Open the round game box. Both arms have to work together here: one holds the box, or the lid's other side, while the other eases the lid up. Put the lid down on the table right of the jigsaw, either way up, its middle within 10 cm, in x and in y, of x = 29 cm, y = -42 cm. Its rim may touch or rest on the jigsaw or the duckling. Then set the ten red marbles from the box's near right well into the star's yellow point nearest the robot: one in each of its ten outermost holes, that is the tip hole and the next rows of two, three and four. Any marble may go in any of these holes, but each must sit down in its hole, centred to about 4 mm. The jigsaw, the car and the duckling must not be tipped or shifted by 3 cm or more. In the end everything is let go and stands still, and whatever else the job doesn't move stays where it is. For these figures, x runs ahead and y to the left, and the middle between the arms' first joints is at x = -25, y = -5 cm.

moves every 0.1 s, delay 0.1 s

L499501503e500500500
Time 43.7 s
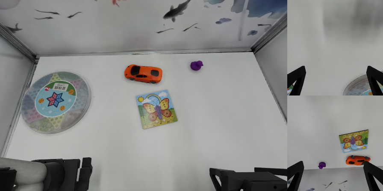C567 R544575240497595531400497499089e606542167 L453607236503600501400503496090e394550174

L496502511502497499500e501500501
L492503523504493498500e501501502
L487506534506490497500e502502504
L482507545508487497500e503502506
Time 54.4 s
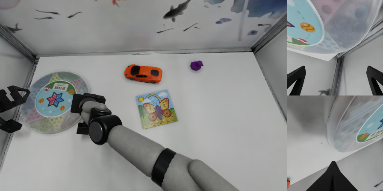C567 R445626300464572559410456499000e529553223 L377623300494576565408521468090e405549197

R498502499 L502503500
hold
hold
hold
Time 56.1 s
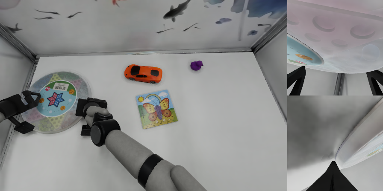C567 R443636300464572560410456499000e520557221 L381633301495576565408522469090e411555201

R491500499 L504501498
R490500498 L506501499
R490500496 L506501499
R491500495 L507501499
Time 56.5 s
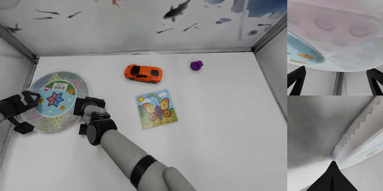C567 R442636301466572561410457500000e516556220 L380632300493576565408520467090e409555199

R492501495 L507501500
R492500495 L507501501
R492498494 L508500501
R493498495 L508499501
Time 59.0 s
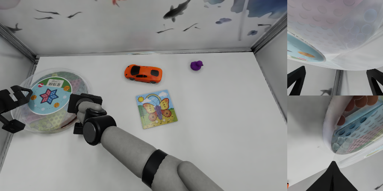C567 R442627300466573559410457501000e525553223 L380622300493576565408519467090e403548194

R493497497 L505501501
R493497497 L505501501
R494497498 L505501501
R494497498 L505501501
R494497498 L505501501
R494497498 L505501501
R494497498 L505501501
R494497498 L505501500
R499497495 L511500499
R505496492500500501500 L516499497500502499500
R509496491 L519499496501503499500
R509495492500500501500 L519502494
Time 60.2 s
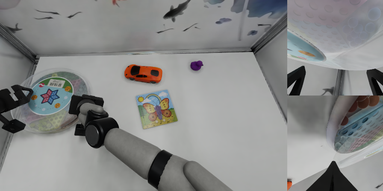C567 R445626298466573560410457502000e530554223 L383619299493575565407519468090e402547192

R508495492 L518503493
R508495492501500502500 L518502494500502498500
R508495492501501502500 L519502494
R504496494 L514502496
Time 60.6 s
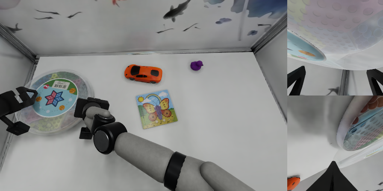C567 R450626296467573560410457502000e536554224 L388619298494575565407519469090e400545189

R504495494 L514503495
R506494493 L516502494500502499500
R509495492500500500500 L519502493
R510495493 L520502494
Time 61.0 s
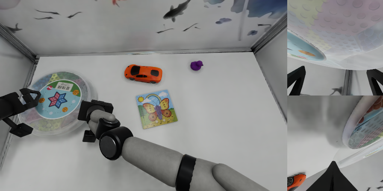C567 R454625293468573560410457504000e542553223 L393619296495575565406519471090e398544187

R508495492500501501500 L519501494500502499500
R508495493 L519501494
R508495492 L519502493
R505494496 L515502495
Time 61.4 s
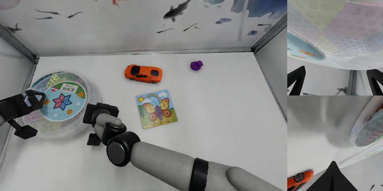C567 R459625291469573561410457506000e547552223 L397618295495575566406519472090e397542185

R504495495501500501500 L515502495499502498500
R505494494 L516501494
R508495492 L519501493
R510494493501501501500 L520500494500502499500
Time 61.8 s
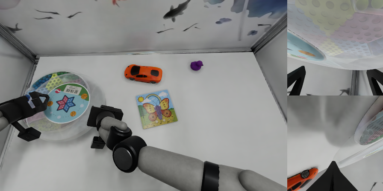C567 R464624288469573561410457506000e552551222 L402618293496576565406519473090e397541184

R509494493 L520499494501503499500
R509494493 L519500493
R509494494501500501500 L519501493
R505494497 L515502495
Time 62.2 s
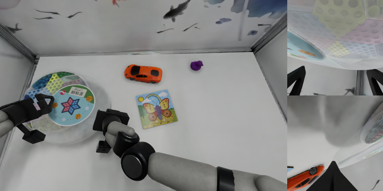C567 R469624285470573561410457508000e557549221 L407617291497575566405519475090e396539183

R505495497 L515502495499502498500
R506494495501500501500 L517502494
R509494494 L520501493
R510494495501501501500 L520500493
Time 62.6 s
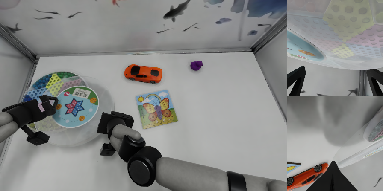C567 R472623283471573562410457508000e561548220 L411617290498576565405519476090e396539182

R510493496 L520499494501502498500
R509493495 L520499494501503498500
R510494495501501501500 L520500494
R504494497 L514500495
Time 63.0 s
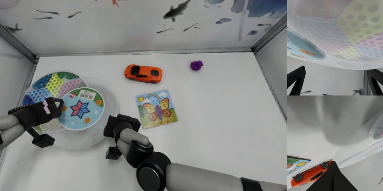C567 R479623280472573562410457511000e566546218 L417616288500575566404520478090e396538181

R505494498 L515500496
R507493498 L517500496500501499500
R511494498 L521500496
R511495498502500501500 L521500497500502499500
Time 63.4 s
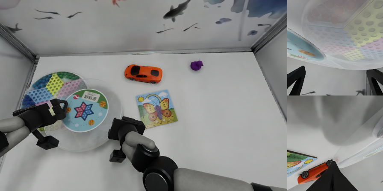C567 R483622278473574562410457512000e569544217 L421616287500576565404519478090e396538181

R511494498502501501500 L522499497
R511494498 L522499497500502499500
R511493499 L521498498501502498500
R511493500502500502500 L521498499501502498500
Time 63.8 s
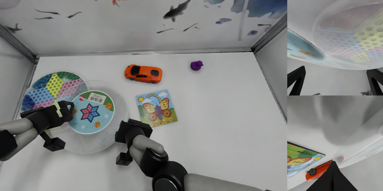C567 R488622276474574562410458514000e573542215 L427616286501576565404519480090e396539182

R511494500 L522499499500502499500
R511495501502501501500 L522500499
R511495500 L522500499500503499500
R511495500 L522500499501503499500
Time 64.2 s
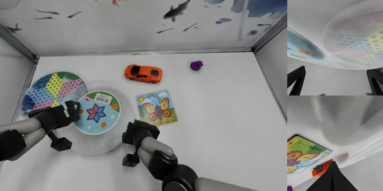C567 R493622275476574563411458515000e576541213 L432616286502576565404519480090e396540182

R512494501502500502500 L522500499
R512494502 L522500499500502499500
R511494501 L522499499
R511494501502500501500 L521499499501503499500
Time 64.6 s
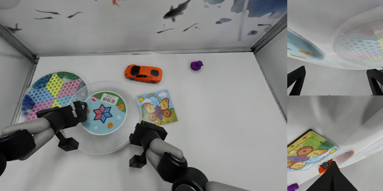C567 R500622275476574563411457517000e580538211 L439616286503576565404519482090e397542184

R511495501 L522500499501503499500
R511495501502500501500 L522500499
R512495501 L522499499
R512494501502500502500 L522499499500502499500
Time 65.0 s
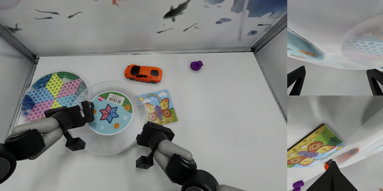C567 R505622274477574564411458518000e582537209 L444616286504576565403519484090e398544185

R511494501 L521499500
R511494501502500501500 L522499500501503499500
R511495500 L522500499500503499500
R511495500501500501500 L521500498
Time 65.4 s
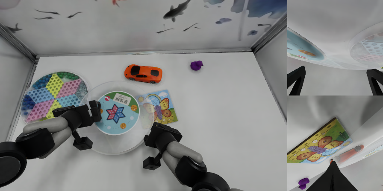C567 R512621273478574564412457519000e585534206 L451616287506576565403520486090e400546187

R511495501 L521500498
R511495501502500501500 L521501498500502499500
R511495500 L522500498501503499500
R511495500502500501500 L521500498
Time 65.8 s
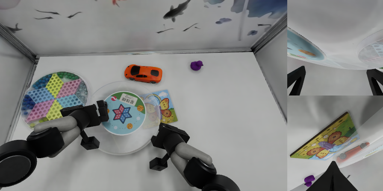C567 R517622272480574564412457521000e588532203 L457616287507576565403520487090e402549189

R511494501 L521500498
R511494502 L521500498500502500500
R511495501502500501500 L521500498
R511496500 L521500498500503499500
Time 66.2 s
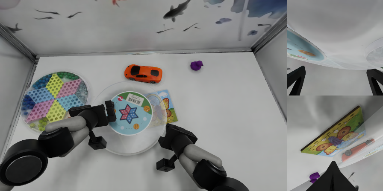C567 R523621272481574565412457523000e590531201 L463616288508576565403519489090e404551191

R510495500 L520500498
R510495501502500502500 L520501498
R510495500 L520502498500502500500
R510495500 L520502498
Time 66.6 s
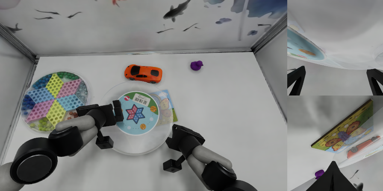C567 R529621271482573566413457524000e592529198 L470615288509575565402520491090e406553193

R510496500501499501500 L520502498499502499500
R510495500 L519502498499502499500
R510495500501499501500 L519501497
R511495500502500501500 L520501497500502500500
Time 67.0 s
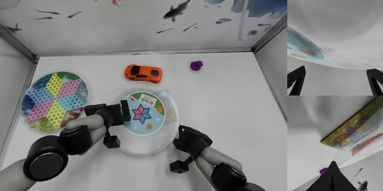C567 R535621270483574565413457525000e593527195 L476616288510576564402520492090e408555196

R510495500 L520501498
R510495501 L520502498500503500500
R510495501502499501500 L519502498
R510496501 L520502497
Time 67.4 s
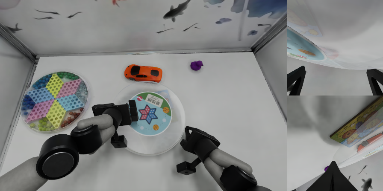C567 R540621269484573566414457527000e595525193 L482615289511575565402519494090e411558198

R512496501501500501500 L521501497499502499500
R512496501 L521501497
R512495502 L520502497
R512495502502499500500 L520502496500502499500
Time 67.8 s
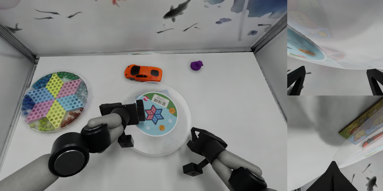C567 R546621269484574566414457528000e596524191 L488616289512576564402520495090e414559200

R512495502 L520501497
R506495503 L514502497
R506496502502500501500 L515502497500502499500
R507496502 L516503497
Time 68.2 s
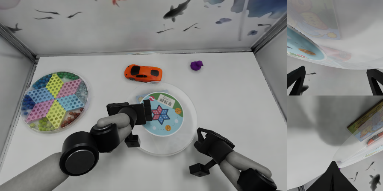C567 R550621268486573566415457529000e597522189 L492615289513575565402520496090e417561202

R512496501 L520503496499503500500
R512497501501500501500 L521502496
R512497501 L521502497
R512497502 L520502497500502499500
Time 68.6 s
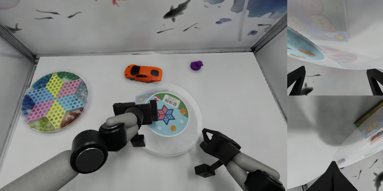C567 R556621267487574566415457531000e597521187 L498616290514576564402519498090e421563204

R512496502502499500500 L520502497
R506495504 L514502497
R507496504 L514503497
R508497503502499501500 L516504497499502500500
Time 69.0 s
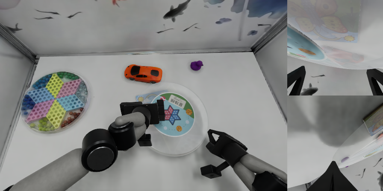C567 R560622267487574566415457531000e598521186 L503616290514575564402520499090e424564206

R512498503 L520504496
R512497503502500501500 L520504497500503499500
R512497504 L520504497
R513497504502500501500 L520504497
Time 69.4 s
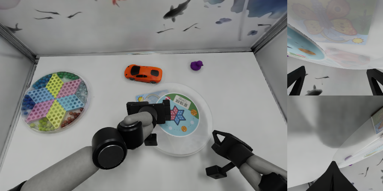C567 R565623266488573567416457533000e598520185 L509617291516575564402520501090e428565207

R513497504 L520505497499502500500
R507496504 L514504496
R507497504502500500500 L513505496
R508497504 L515505497500502500500
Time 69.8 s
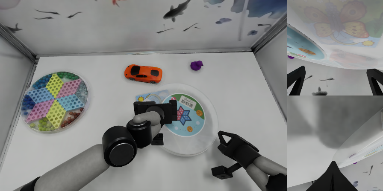C567 R570623266489574567416457534000e599520184 L513618291516576563402520502090e432567209

R512498504 L519505497
R514498505502500501500 L520505497
R513498505 L520505497499502499500
R512498504501500501500 L519506496
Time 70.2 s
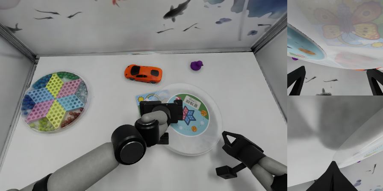C567 R575624266490573567417457535000e599520183 L519618292517575563402519503090e436567210

R512498503 L519506496499502499500
R508497504 L514505496
R508497504502500500500 L515506496500502499500
R509498504 L516507496
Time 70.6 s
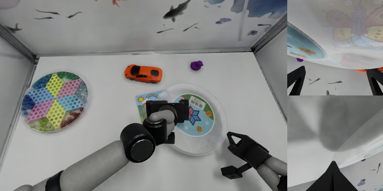C567 R579625265491574567417457536000e599521183 L524619292518575563402519504090e441568212

R513498504 L519508496499502499500
R514497504502500501500 L520506496
R514497504502501501500 L520505497499503499500
R513498504 L520506496
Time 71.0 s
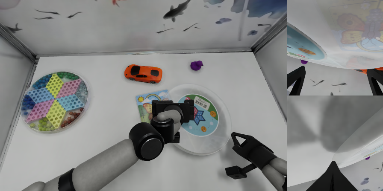C567 R585626265492573567418457537000e599521183 L530621293519576563402520506090e445569213

R513499504 L519506496
R508497504 L514503496
R508498503502500500500 L514505496500502499500
R509498504 L516506497
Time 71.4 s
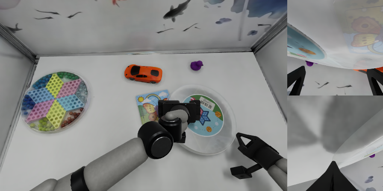C567 R589627265493573568418457538000e600522183 L534622293520576562402520508090e450569214

R513499504502500501500 L519507496
R514498505501501501500 L520505497499502499500
R513498504 L519506497
R512499504 L519505497
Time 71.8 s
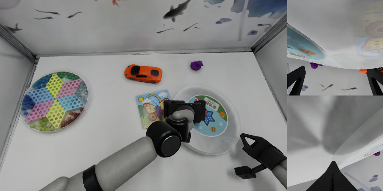C567 R595629265494574567419457539000e600523183 L540623293521576562402519509090e455569215

R513499504502500500500 L519505497500502499500
R507498504 L513504497
R506500505 L511507497
R508502506 L512510497
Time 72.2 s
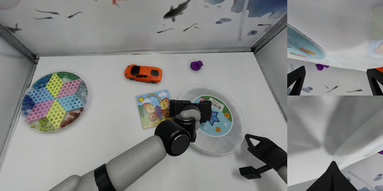C567 R599630264495573568419457540000e600524183 L545624294522576562402520511090e460569215

R511505505 L516512496
R510506504 L516511497
R509506505e503511500 L515510497
R509506505e503512500 L515510498
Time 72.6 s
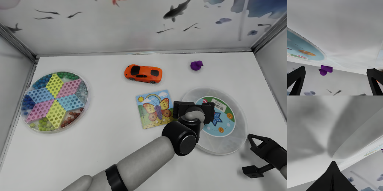C567 R604632266495573568419457540000e600527184 L549628294521576561402519511090e466568215

R507506501 L514508497
R502507499 L511506497
R498505503 L505506499
R496503506 L501509499
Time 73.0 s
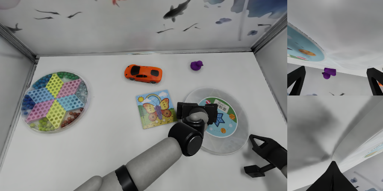C567 R607636264495573568419457541000e600529185 L553631293522576561403519511090e470568215

R496503505 L501509498
R499501504 L500505499
R501499502 L499502501
R503499501 L497501502
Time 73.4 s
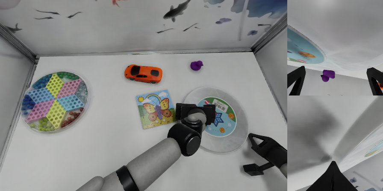C567 R607636266495572569419456540000e601531185 L552633293522576561403519511090e470569215

R504499500e504503494 L494501503
R506499499e504503494 L491502504
R508501494 L490503504
R510501492 L490502505
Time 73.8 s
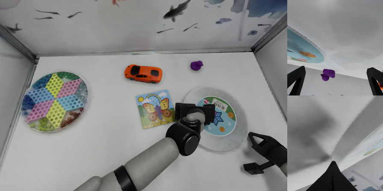C567 R607636266493571570420455538000e601532184 L552632293524575561403521512090e469569215

R513497493 L487501506
R514490494 L487496506
R514486495 L487493506
R515484494 L485493507500497503500
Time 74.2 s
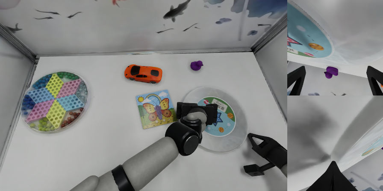C567 R606634265490571569420453537000e601530183 L554627293528575560404524514090e467568215

R518485495499502497540 L479497507500497504500
R517489493499502497540 L476496508500497503500
R516491493499502497537 L475496508500497503500
R516491492499502497516 L475496508500496503500
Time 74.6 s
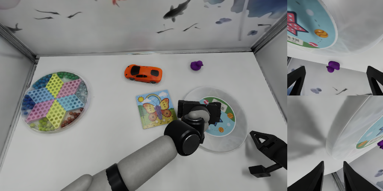C567 R606629265490571570420453536040e602527181 L552622292528575560404524515090e464568216

R517489494499502497500e504492490 L475496508500496503500
R517490493498502497500e504492489 L476495508500497503500
R518494492498502496500 L478498509500497503500
R517499487497502497500 L476500509501496503500
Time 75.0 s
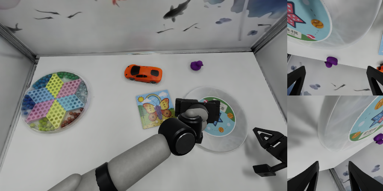C567 R607624266490570571420452536044e603525179 L549618292528575560404524515090e459567216

R516497491498502497500 L473500508500496503500
R515495492498502497500 L471500508500496503500
R515495492498501497500 L470500509500496504500
R516495492498501497500 L471499508500497503500
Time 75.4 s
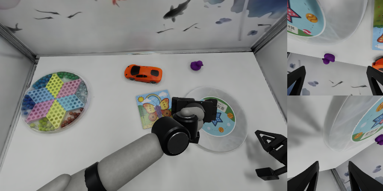C567 R607624264489571570420452536044e603523178 L544615292527575560404523515090e454567216

R517493493499502497500 L471499508500497503500
R516493493499502497500 L471499509501496503500
R514495493499502497500 L474501509501496503500
R515495493499502497500 L474501509500496503500
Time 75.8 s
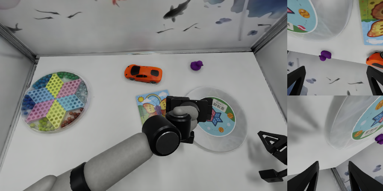C567 R608622263490571570420453536044e603522177 L539613292528575560404523515090e449566216

R515496493499502497500 L474502509500496503500
R516495493499502497500 L474502509500496503500
R515496493499502497500 L475503508500496503500
R515496494499502497500 L476503509500496503500
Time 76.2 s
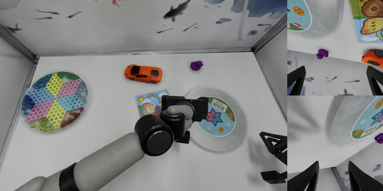C567 R609621262490571570419453536044e603521177 L535611292527576560404523515090e446565215

R514496494499502498500 L477503509501497503500
R514496494499502498500 L478503508501497503500
R514497493499501498500 L478503508500497503500
R513497494499501498500 L480503508500496502500
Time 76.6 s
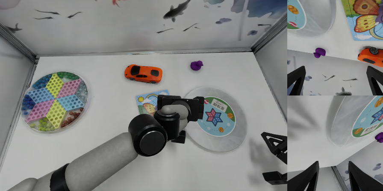C567 R609620262490571570420453537044e603520176 L532611291527576559404523515090e443565215

R514498494499502497500 L480503509501496502500
R514497494499502497500 L481503508501496502500
R514497493499502497500 L480504508500496502500
R515497494499502497500 L481503508500496502500
